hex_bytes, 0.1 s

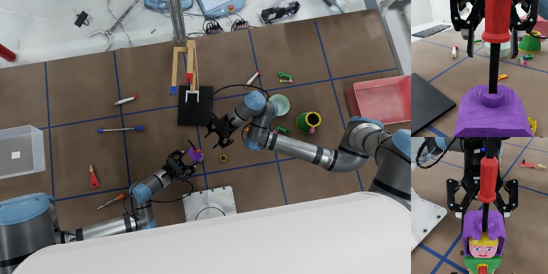R 16 1150 189, -58 70 -42, -59 0 80, 60. L -71 1210 125, 67 49 55, 64 0 -77, 68. Camera 1347, -1 98 18, 100 1 0

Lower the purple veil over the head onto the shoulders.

8008008008008008005037F6806801800800800AF8
